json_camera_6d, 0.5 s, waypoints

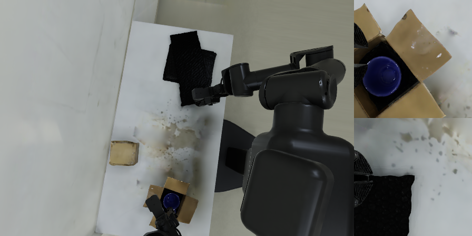R 111 -86 1105, -41 17 90, -17 -98 10, 8. L -51 433 936, -9 16 98, 85 -50 16, 23. Camera 1148, 0 -10 -99
{"right": {"position": [0.111, -0.086, 1.105], "rotation": [-0.895, 0.110, -0.431, -0.170, -0.980, 0.103], "gripper": 0.008}, "left": {"position": [-0.051, 0.433, 0.936], "rotation": [-0.518, -0.850, 0.090, 0.850, -0.502, 0.157], "gripper": 0.023}}

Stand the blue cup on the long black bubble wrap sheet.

{"right": {"position": [0.111, -0.089, 1.093], "rotation": [-0.894, 0.112, -0.434, -0.170, -0.981, 0.098], "gripper": 0.000}, "left": {"position": [-0.051, 0.433, 0.936], "rotation": [-0.520, -0.850, 0.089, 0.850, -0.503, 0.157], "gripper": 0.023}}
